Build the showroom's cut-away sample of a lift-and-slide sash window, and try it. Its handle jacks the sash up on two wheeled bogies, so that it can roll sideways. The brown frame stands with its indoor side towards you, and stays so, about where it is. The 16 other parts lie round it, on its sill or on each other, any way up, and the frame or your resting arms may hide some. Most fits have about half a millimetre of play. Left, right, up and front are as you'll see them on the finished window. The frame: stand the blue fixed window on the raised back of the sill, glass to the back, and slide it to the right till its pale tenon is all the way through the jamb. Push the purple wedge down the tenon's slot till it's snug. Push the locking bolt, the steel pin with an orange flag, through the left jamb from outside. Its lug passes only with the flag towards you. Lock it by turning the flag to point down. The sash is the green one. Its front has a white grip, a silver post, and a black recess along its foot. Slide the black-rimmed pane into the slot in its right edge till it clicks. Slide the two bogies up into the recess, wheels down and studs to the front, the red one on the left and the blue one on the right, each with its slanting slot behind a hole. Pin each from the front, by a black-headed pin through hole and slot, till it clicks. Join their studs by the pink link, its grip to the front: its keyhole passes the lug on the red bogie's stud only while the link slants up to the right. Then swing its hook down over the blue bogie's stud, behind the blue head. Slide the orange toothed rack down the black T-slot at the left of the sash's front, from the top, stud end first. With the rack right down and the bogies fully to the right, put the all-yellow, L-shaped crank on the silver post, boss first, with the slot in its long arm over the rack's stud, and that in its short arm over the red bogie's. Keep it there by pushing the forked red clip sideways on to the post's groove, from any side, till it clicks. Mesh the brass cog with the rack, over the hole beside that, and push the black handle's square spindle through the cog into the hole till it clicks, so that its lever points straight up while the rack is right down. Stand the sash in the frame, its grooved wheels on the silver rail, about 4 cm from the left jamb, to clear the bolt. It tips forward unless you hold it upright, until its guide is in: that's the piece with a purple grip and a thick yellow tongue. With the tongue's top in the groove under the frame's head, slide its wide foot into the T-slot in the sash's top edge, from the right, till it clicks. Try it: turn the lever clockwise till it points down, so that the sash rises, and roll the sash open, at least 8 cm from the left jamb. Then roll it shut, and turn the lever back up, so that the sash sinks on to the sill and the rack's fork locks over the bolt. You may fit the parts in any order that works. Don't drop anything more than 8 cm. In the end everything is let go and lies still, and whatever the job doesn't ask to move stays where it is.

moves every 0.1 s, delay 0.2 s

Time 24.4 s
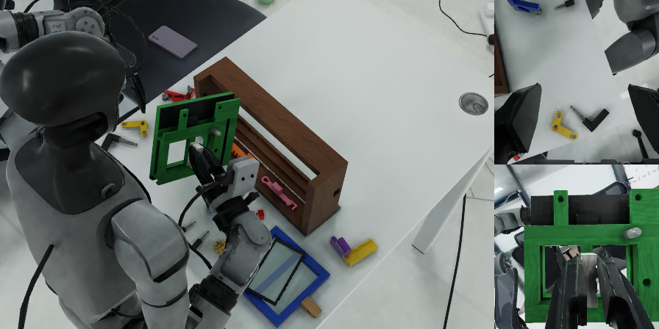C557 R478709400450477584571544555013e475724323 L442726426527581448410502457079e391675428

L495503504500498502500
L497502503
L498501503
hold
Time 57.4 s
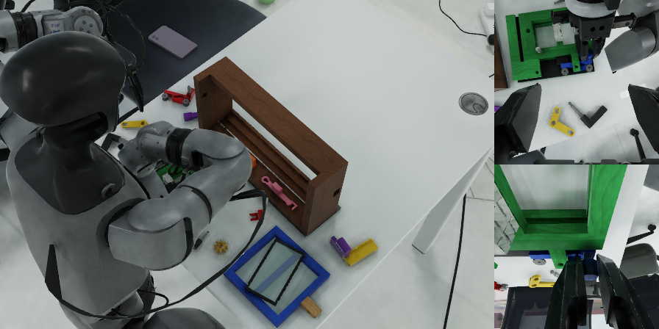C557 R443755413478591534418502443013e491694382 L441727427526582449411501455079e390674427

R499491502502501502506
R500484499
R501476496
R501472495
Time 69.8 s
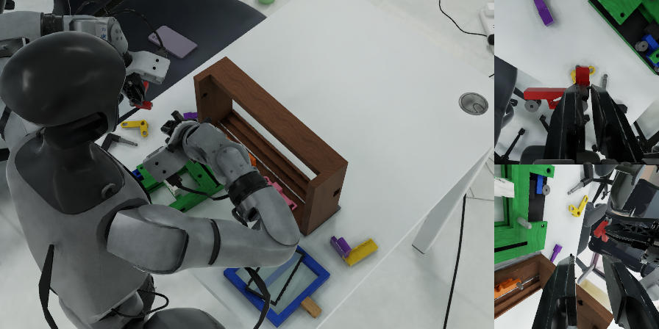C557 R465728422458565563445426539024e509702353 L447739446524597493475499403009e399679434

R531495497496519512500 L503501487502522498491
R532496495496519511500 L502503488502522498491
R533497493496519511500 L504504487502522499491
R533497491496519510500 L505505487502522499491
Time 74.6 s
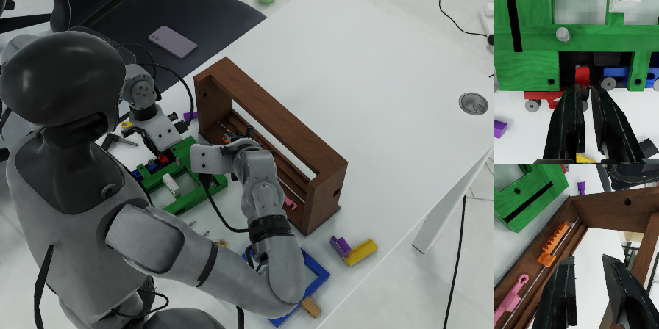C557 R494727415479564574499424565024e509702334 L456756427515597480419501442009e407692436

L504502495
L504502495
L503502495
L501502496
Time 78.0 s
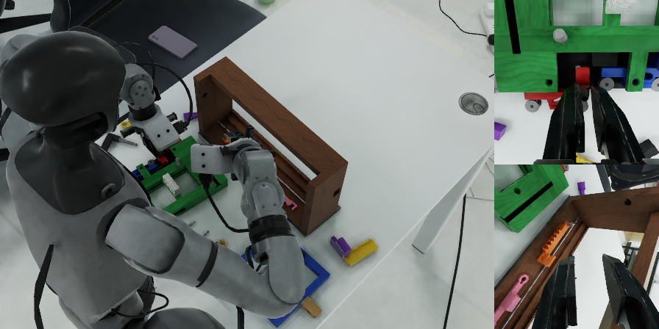C557 R494727415479564574499424565024e509702334 L456756427516596478418501443010e407692436

L504504496
L504504495
L503503496
L502503497
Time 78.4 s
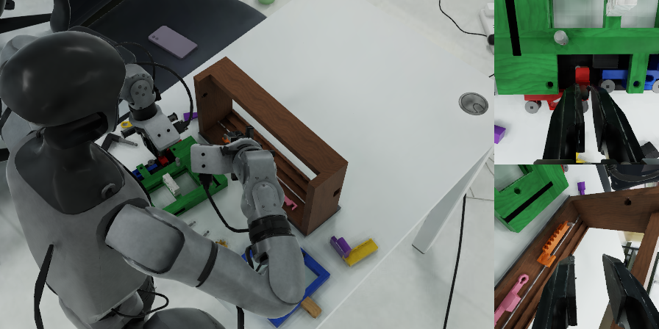C557 R494727415479564574499424565024e509702334 L456756426517596477418501443010e407692436

L501503497
L501503497
L501503497
L501503497
L501503498
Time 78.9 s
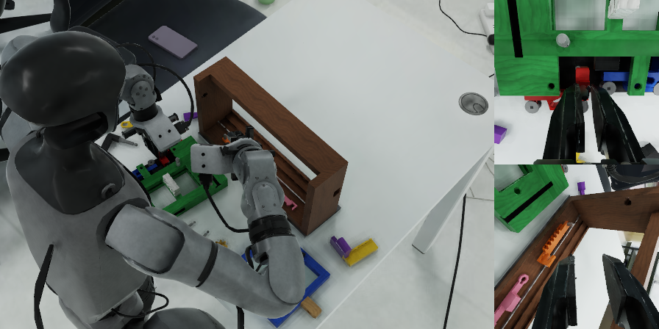C557 R494727415479564574499424565024e509702334 L457756426517596477418501442010e407692436

L501503498
L500503498
L500503498
L500503498
L500503498
L500503498
L500503498
L500503498
L498500501
L496497504
L496498504
L497498504
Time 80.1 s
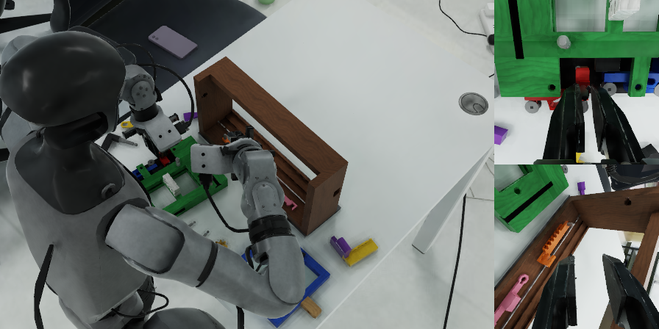C557 R494727415479564574499424565024e509702334 L457756426517596477418501443010e407692436

L500499502
L500499502
L500499502
L501498502
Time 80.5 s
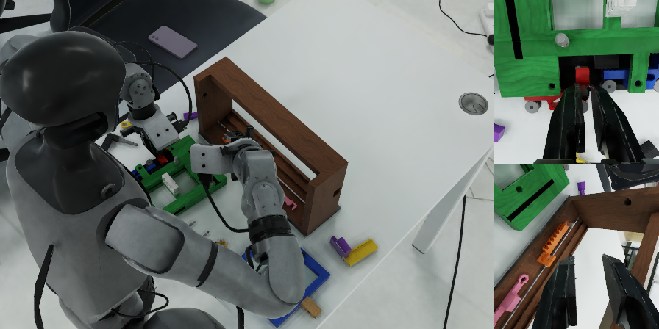C557 R494727415479564574499424565024e509702334 L456756427517596477418500443010e406692436

L501499502
L501499502
L501499502
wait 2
L500500501500499501500
L498501500498497502500
L498503500498497502500
L499505499
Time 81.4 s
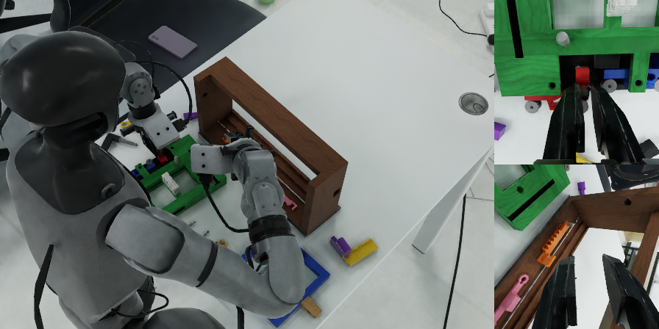C557 R494727415479564574499424565024e509702334 L456756427517596477419500442010e406691436

L501505496
L502504493
L501504493
L500504493
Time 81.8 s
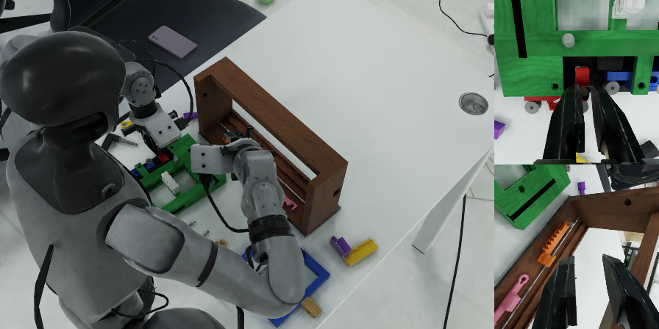C557 R494727415479564574499424565024e509702334 L456756428517596477420499440010e407692436

L499504494
L499504494
L498504494
L498504494
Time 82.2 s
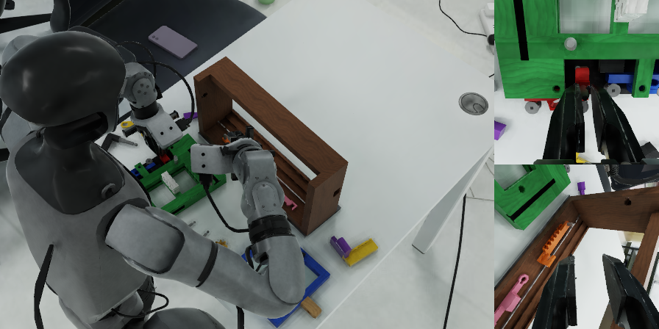C557 R494727415479564574499424565024e509702334 L457756427517596477420500440010e407692436

L498504494
L498504495
L498503495
L498503495
L498503495
L498504495
L498503495
L498503495
L498504495
L498503495
L500503493
L502503491
L501502491499501500500
L501502490
L502502490
L501501492
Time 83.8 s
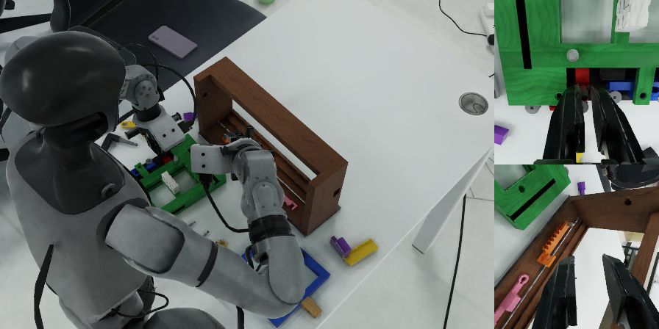C557 R494727415479564574499424565024e509702334 L458756426518596477420501440010e408693436

L500502493
L498502495
L498501497
L498501497
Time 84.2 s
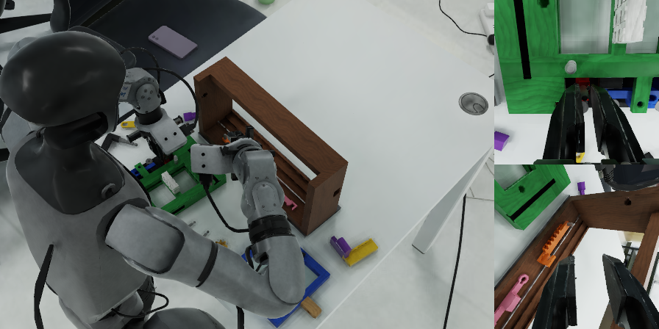C557 R494727415479564574499424565024e509702334 L459756424518596477420501440010e409693436

L498501497
L498501497
L498501497
L498501497
L498501498
L498501498
L498501498
L498501498
L498501498
L498501498
L499501498
L499501498
L499501498
L498501497
L497502495
L497502495
L497502496
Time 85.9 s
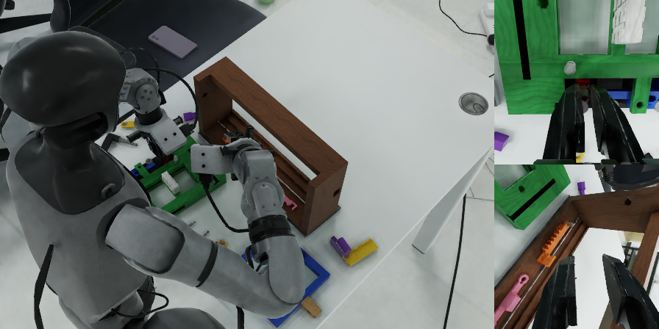C557 R494727415479564574499424565024e509702334 L459756424518596477420501440010e409693436

L497502497
L497502497
L497502497
L497502497
L497502497
L497502497
L497502497
L497502497
L497502497
L497502497
L497502497
L497502497
L497502497
L497502495
L496502494
L496502494
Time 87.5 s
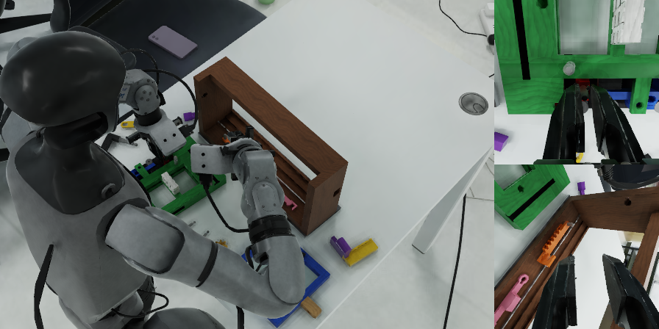C557 R494727415479564574499424565024e509702334 L459756424519596478420502440010e409693436

L497501496
L497502497
L497502498
L498501498
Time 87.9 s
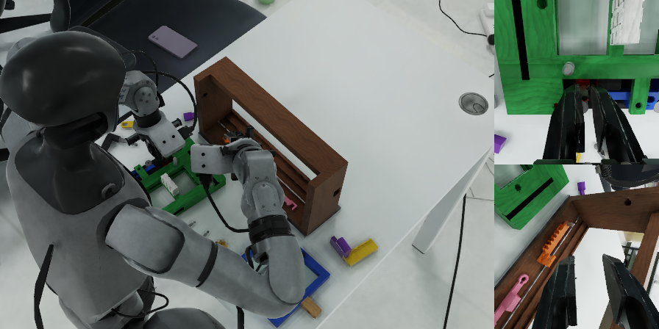C557 R494727415479564574499424565024e509702334 L459756423519596477420501440010e409694436

L497502498
L498502498
L498502498
L497502498
L497502498
L498501498
L498501498
L497502498
L497502498
L498502498
L497502496
L496502493
L496502493
L496502494
L497502496
L497502497
L497501497
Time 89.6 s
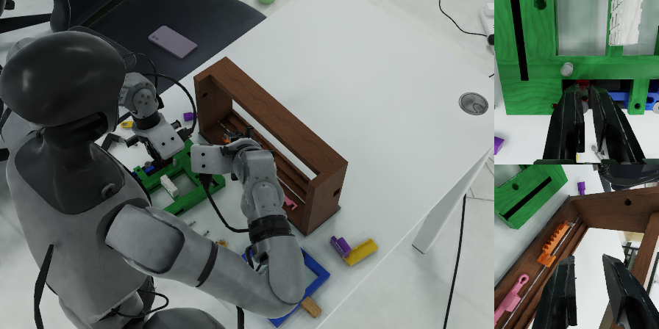C557 R494727415479564574499424565024e509702334 L458756422519596478420502440010e409694436

L497501497
L497502497
L497502498
L497502498
L497502498
L497501498
L497501498
L497502498
L498502499
L498501499
L498501499
L498501499
L499501500500500500490
L500500501
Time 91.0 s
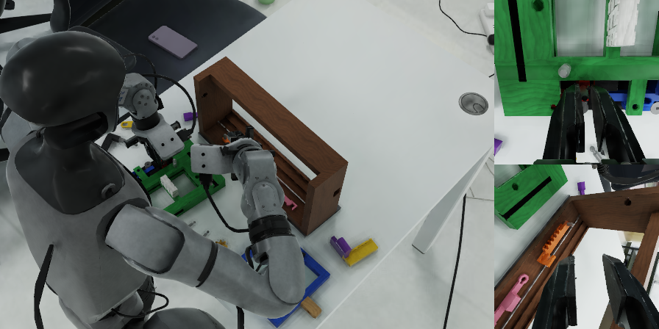C557 R494727415479564574499424565024e509702334 L458756421518596477420501440010e408694436

L500500501500500500514
L500500501500500500512
L500500501501500500508
L502501504
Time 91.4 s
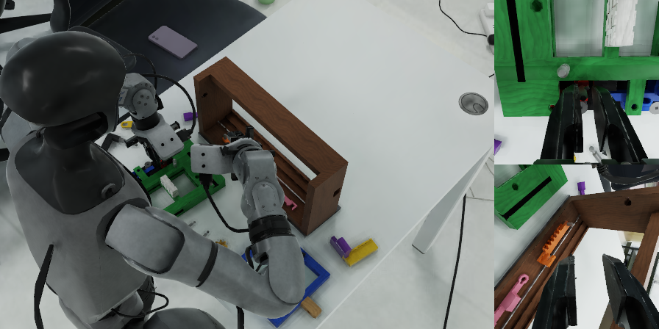C557 R494727415479564574499424565024e509702334 L458756421518595476419500441016e408694436

L502500504
L502500503
L500494505
L499487507
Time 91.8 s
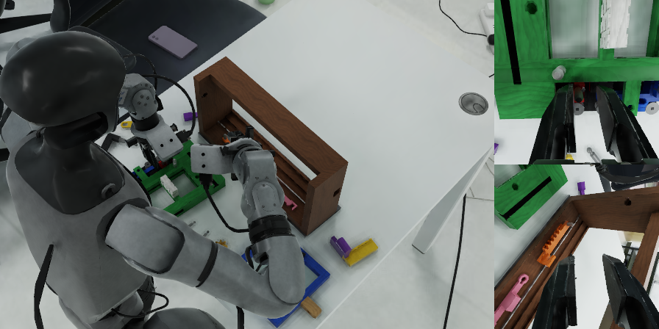C557 R494727415479564574499424565024e509702334 L457756420517595476419499441020e408693436

L498478510
L501471513503499498500
L503479510503499497500
L504488507502499497500
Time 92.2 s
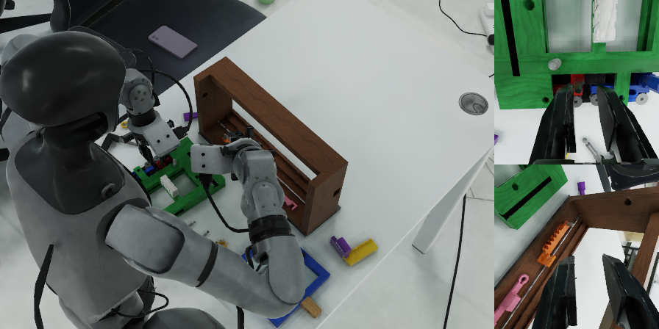C557 R494727415479564574499424565024e509702334 L456752421516596475419498441020e407691436

L505494507502499498500
L504495508503499498500
L505496508503499498500
L505496508503499498500
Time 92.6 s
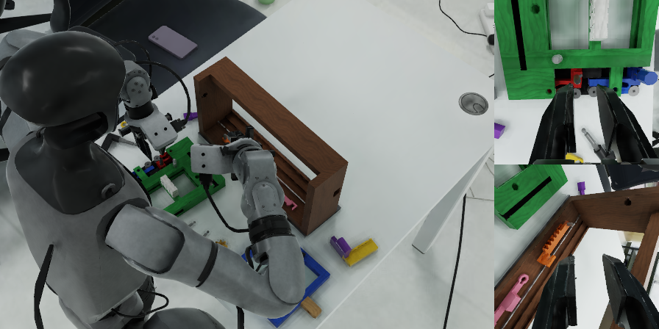C557 R494727415479564574499424565024e509702334 L455749421516595474419498441020e406689436

L504497507503499498500
L503498505
L501499503
L501499502
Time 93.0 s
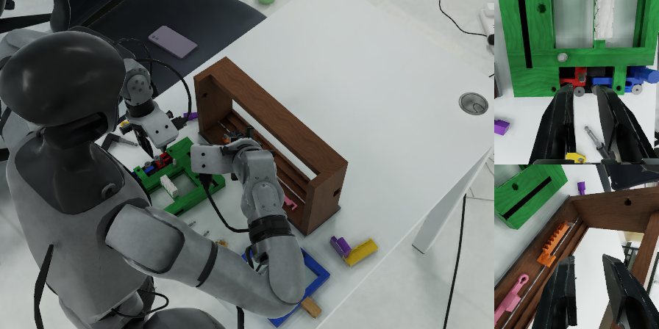C557 R494727415479564574499424565024e509702334 L456748422517595476419499441020e406689436

hold
hold
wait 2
L498495501501501501511
L497489502503503502511
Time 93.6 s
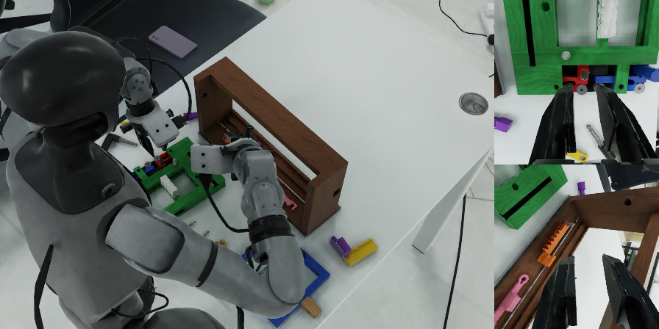C557 R494727415479564574499424565024e509702334 L456748423518596477420500441020e406688436

L497491501502503502506
L498497499
L498501499
hold
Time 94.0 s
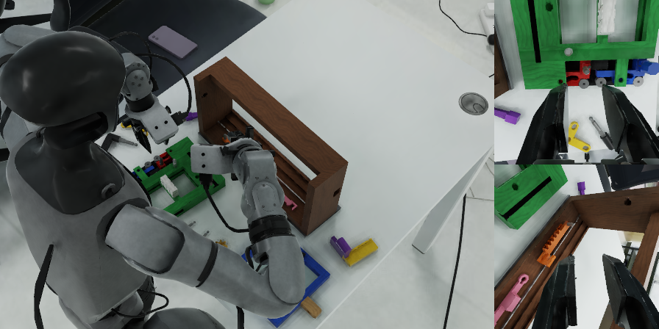C557 R494727415479564574499424565024e509702334 L456745424517596479418502443030e406687436

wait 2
L500509497
L501515495
L502517495
L502515498
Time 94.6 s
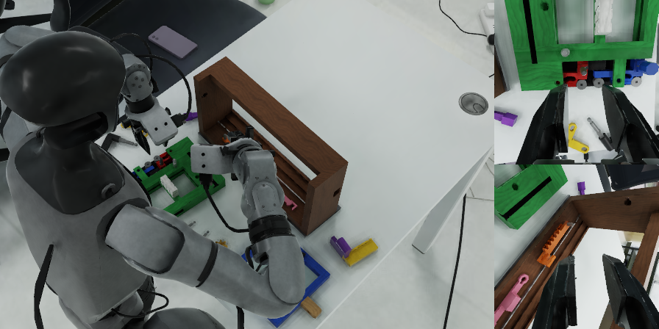C557 R494727415479564574499424565024e509702334 L456747423515596478418500443030e406688436

L501513498
L500511499
L501508498
L501508498
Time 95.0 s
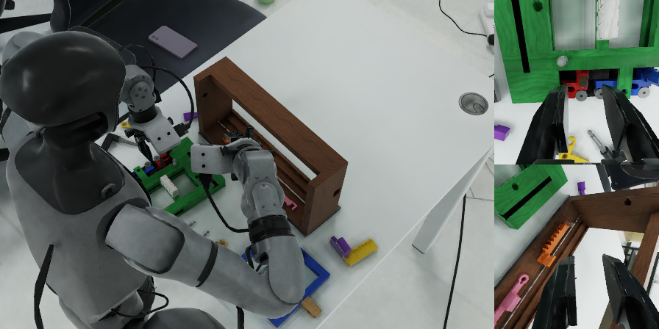C557 R494727415479564574499424565024e509702334 L457752422515596479418500443030e408691436

L501508497
L500507498
L500505499
L500504499
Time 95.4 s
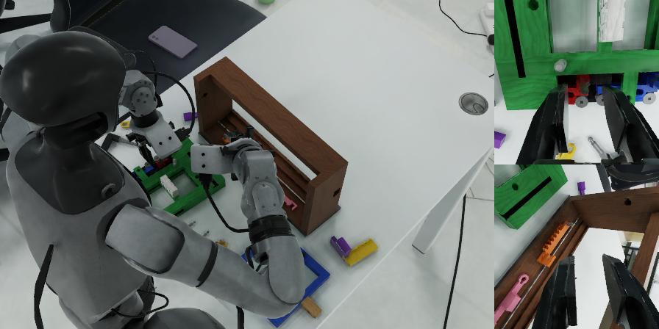C557 R494727415479564574499424565024e509702334 L457754421515596479418500443030e409692436

L500503498
L500502498
L500501498499500500470
L500501498499500500470
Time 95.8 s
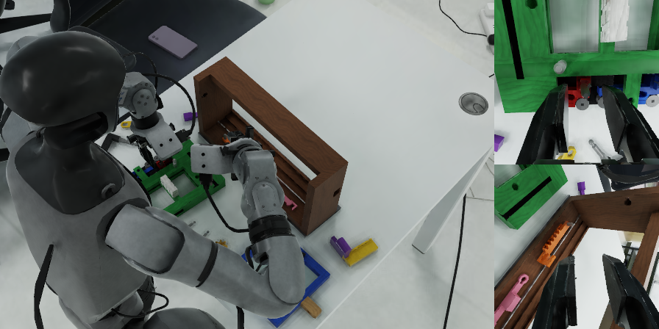C557 R494727415479564574499424565024e509702334 L457755421515597479418501443030e409693436

L500501498499500500484
L500501498499500500491
L500501498499500500491
L500501498499500500491
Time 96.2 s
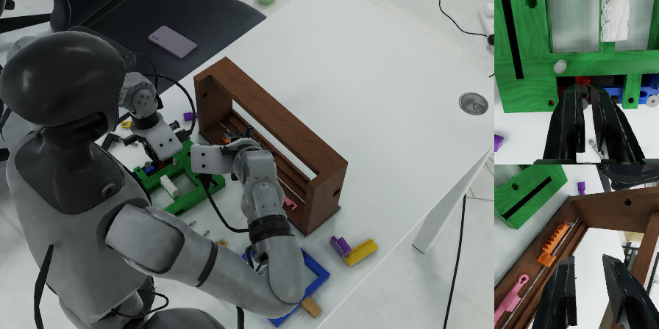C557 R494727415479564574499424565024e509702334 L457755421515597479418500443009e409693436

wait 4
L502501500501498500508
L504502501501496500500
L503502501501496500500
L502502501
hold
hold
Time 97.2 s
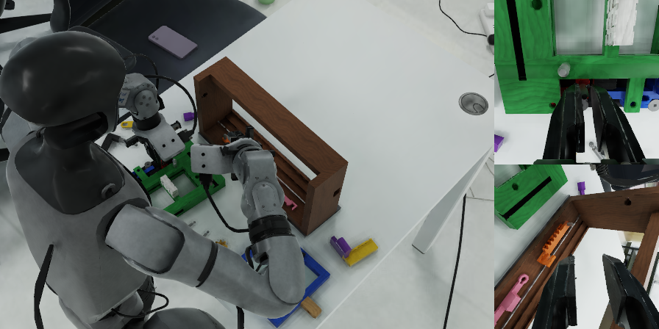C557 R494727415479564574499424565024e509702334 L458755421516597480420501440010e410694436

hold
hold
L500501501500500500514
L500501501500499500511
L499500500500500501505
